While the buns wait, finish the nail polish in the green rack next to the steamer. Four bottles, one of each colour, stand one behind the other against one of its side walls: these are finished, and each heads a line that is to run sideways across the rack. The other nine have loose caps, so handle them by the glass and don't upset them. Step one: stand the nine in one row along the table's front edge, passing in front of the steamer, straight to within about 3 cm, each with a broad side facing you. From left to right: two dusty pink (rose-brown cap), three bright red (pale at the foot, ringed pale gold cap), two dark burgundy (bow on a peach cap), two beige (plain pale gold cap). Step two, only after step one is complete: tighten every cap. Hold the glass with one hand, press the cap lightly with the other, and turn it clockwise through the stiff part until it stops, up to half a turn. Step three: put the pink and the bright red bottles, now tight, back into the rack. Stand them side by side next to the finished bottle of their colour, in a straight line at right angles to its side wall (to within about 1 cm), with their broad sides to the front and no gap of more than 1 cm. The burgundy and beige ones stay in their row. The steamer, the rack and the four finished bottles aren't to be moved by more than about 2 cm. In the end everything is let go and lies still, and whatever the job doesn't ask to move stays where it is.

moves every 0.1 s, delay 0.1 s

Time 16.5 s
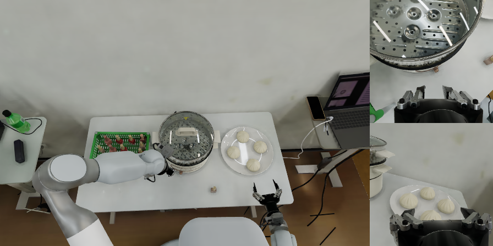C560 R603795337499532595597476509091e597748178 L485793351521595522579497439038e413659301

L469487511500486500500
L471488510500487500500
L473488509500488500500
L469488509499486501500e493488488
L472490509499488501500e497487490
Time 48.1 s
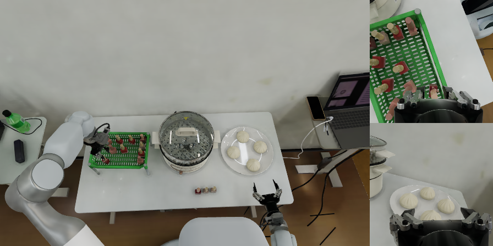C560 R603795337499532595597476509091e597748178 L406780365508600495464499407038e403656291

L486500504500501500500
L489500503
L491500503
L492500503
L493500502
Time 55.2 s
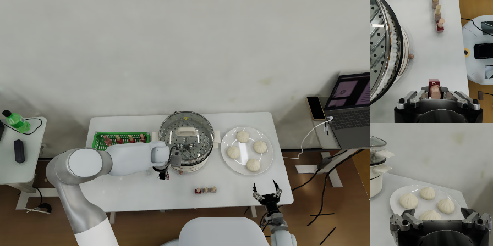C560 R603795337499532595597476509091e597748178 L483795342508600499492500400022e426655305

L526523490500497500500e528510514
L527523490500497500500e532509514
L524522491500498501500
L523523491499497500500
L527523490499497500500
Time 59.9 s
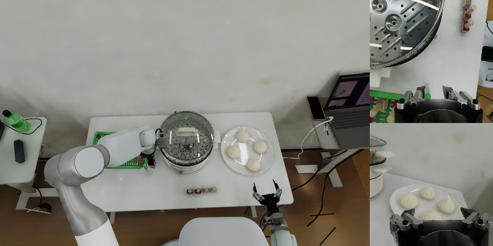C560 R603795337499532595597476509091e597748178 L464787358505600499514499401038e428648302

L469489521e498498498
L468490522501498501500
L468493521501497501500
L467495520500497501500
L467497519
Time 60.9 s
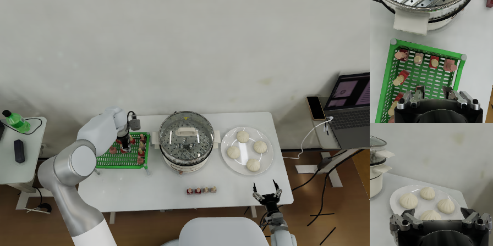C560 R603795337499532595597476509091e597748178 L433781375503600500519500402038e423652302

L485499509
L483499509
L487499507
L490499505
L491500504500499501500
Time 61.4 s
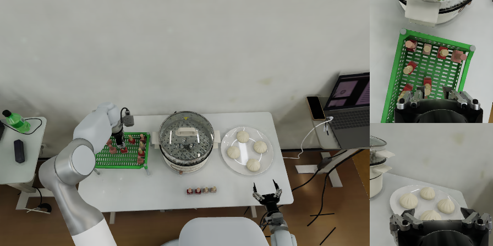C560 R603795337499532595597476509091e597748178 L426780379503600500520500402038e422655303

L492500503
L493500503
L493500504
L493500503
L496500501
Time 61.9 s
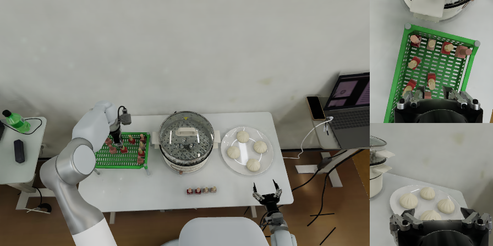C560 R603795337499532595597476509091e597748178 L423780381502600500521500402038e422656304

hold
hold
hold
L500514500499500500508
L500527500499501500508
L502533499499502500506
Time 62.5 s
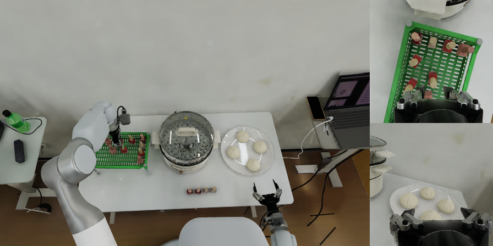C560 R603795337499532595597476509091e597748178 L422783381502600500521499402042e422658305

L502527500
L502521501
L501512501
L502509501
L502509502
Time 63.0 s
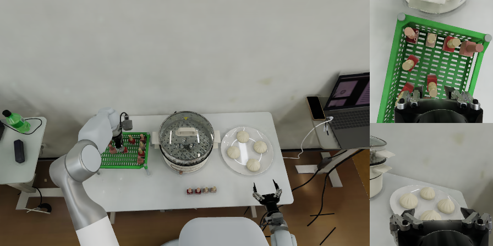C560 R603795337499532595597476509091e597748178 L422794381501600499520499402045e422666308

L502511501
L502509501
L502507501
L502507501
L502508501
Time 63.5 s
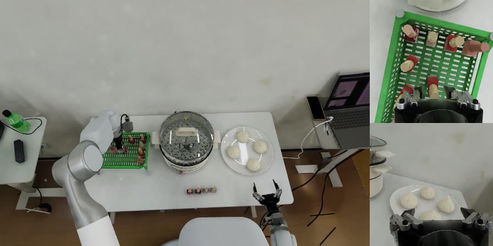C560 R603795337499532595597476509091e597748178 L422798381501600499520499402045e422668309

L503507501
L503503501
L502500501
L502500502
L502500502
L502500501
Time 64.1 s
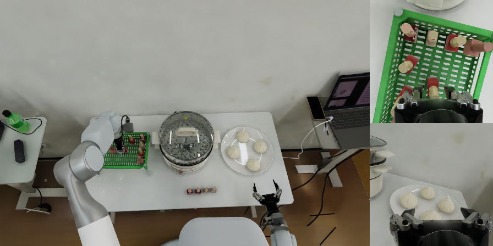C560 R603795337499532595597476509091e597748178 L422801381501600499520499402045e423670310

hold
L501500500500501499471
L501499501500501499471
L499499500500500500479
L499500499500500500494
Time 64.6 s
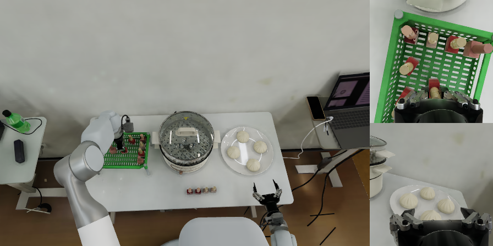C560 R603795337499532595597476509091e597748178 L423800381502600499519499402022e423669309

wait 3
L500486500500500500506
L500472500
L499455503
L499449502
L507450498
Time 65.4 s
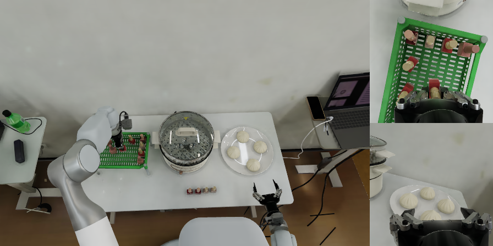C560 R603795337499532595597476509091e597748178 L423789380502600498519498402021e422662307

L515454493501501501500
L525472485
L530488482501502500500e499481488
L531498480e498488491
L531498481500502499500
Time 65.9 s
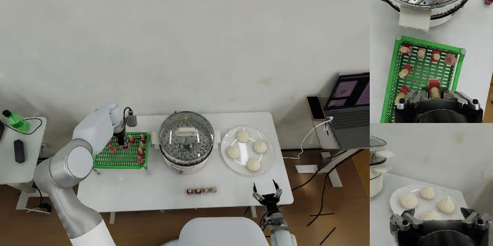C560 R603795337499532595597476509091e597748178 L432775375501600500518499402021e422649300

L532498481
L531499481500502500500
L531500481
L532500480500502499500
L531500481
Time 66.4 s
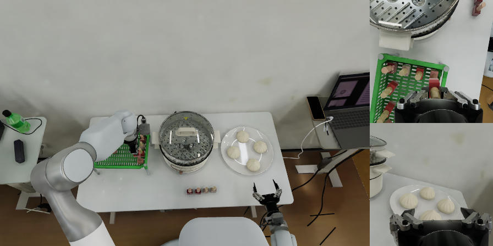C560 R603795337499532595597476509091e597748178 L447775366502600500516499401021e424644298

L530502482500502500500
L531505481
L530506481
L528511482500502500500
L527516483e516501507
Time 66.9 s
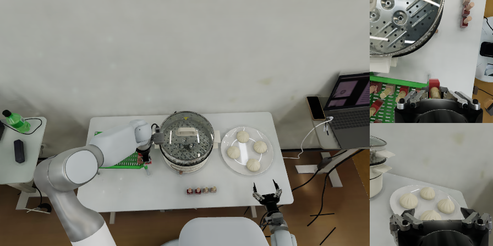C560 R603795337499532595597476509091e597748178 L461777357502600500514500401021e427642298

L526519482499502500500e518502509
L522521483
L522524485499502500500
L522524484
L522525484
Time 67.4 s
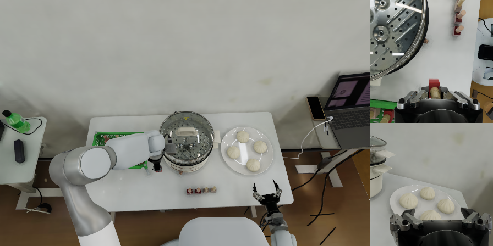C560 R603795337499532595597476509091e597748178 L473787350502600500511500401021e434645303

L523525484500502499500
L522524484
L522524484e517514512
L523525484499501500500e519516513
L521524485
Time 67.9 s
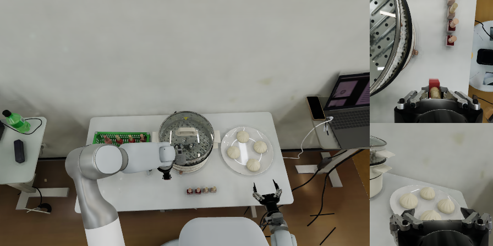C560 R603795337499532595597476509091e597748178 L484799343502600500509500400021e439653308

L521525485499502500500
L523525486
L522524486500501500500
L520526487500501500500
L519527487
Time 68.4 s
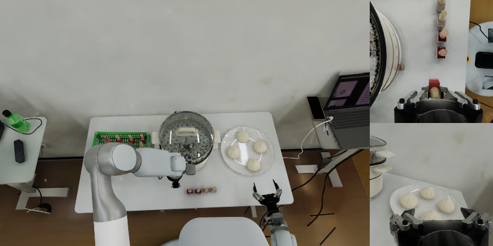C560 R603795337499532595597476509091e597748178 L495812336502600500506500400021e447662314

L517526488500501500500
L511516493e503519506
L506514497e499518505
L504516501
L502516499
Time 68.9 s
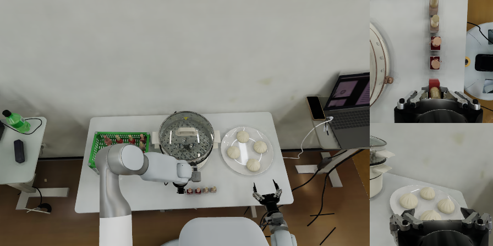C560 R603795337499532595597476509091e597748178 L500822332502600500505500400021e450672317

L502513499
L502511500
L502509501
L501508501
L501508501e497511502
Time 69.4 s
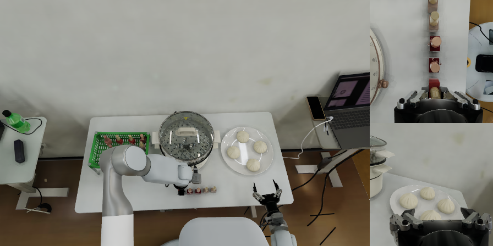C560 R603795337499532595597476509091e597748178 L501827332502600499505499400021e451677319

L501508501e496512502
L502507500
L502503501
hold
hold
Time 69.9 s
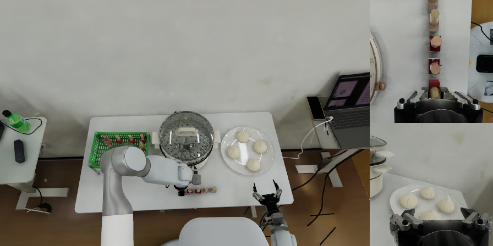C560 R603795337499532595597476509091e597748178 L501830332502600500505499400021e450680319

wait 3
L500500501500501500518
L500500500500501500518
L500500500500500500513
hold
hold
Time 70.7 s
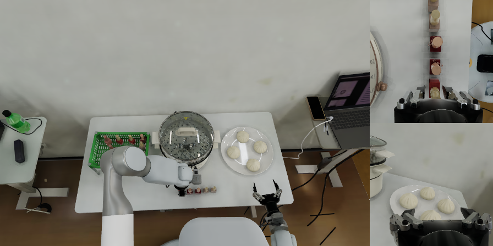C560 R603795337499532595597476509091e597748178 L501830332502600500504500400038e450679319

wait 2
L490485499
L479469499
L472460506
L471459510500501500500
L471461520500504500500
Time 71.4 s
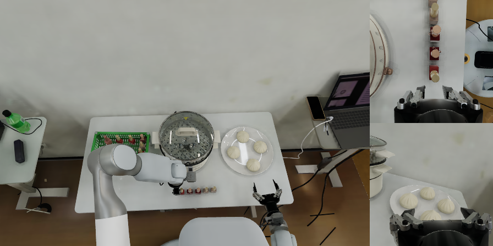C560 R603795337499532595597476509091e597748178 L493818332502600499504499400038e444670316

L472464528501506500500
L472467535501506500500
L472469537501505500500
L472469540502505501500
L473469539501505501500
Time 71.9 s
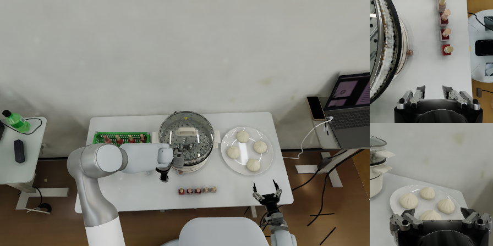C560 R603795337499532595597476509091e597748178 L480802345502600498493498400038e437656309

L473469539501505500500e484492491
L472470540502505500500e480496492
L476475535501505499500
L479479532501504500500
L479484528501503501500
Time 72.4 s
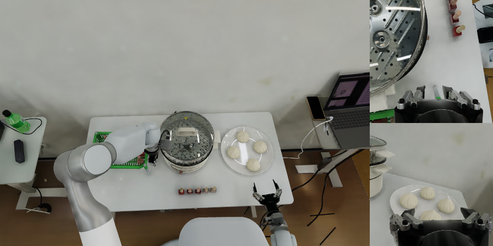C560 R603795337499532595597476509091e597748178 L467789361502600498482498402038e432652306

L478487527501503500500e488506499
L475489528501504500500e486510500
L477492526501503499500
L478494525501503500500
L474495526500504500500
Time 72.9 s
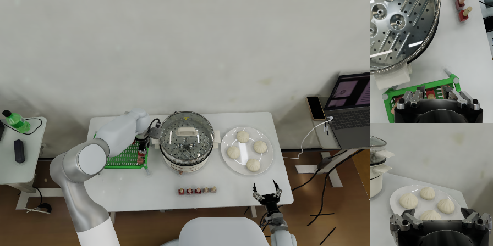C560 R603795337499532595597476509091e597748178 L456783374502600499475499403038e428655306

L473497525500504500500
L472498526501503500500
L473498525500503501500
L474498523500503501500
L484499516e495514503
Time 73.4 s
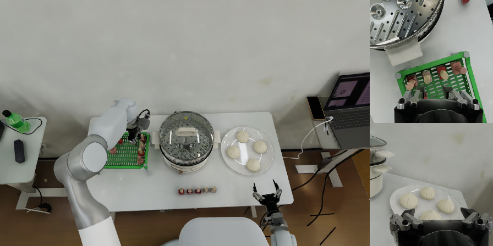C560 R603795337499532595597476509091e597748178 L443781385502600498467499406038e427661308

L487499513e494512502
L490499512500501499500
L488499512
L489500510
L492500508
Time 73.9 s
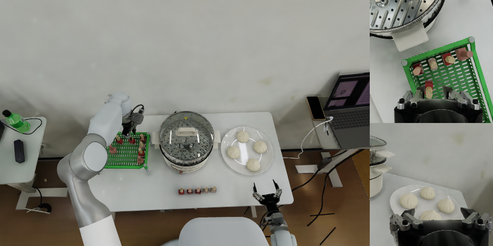C560 R603795337499532595597476509091e597748178 L437780391502600498465499406038e426666310

L494500507500501500500
L495500506
L495500505
L495500505
L496500505500501500500
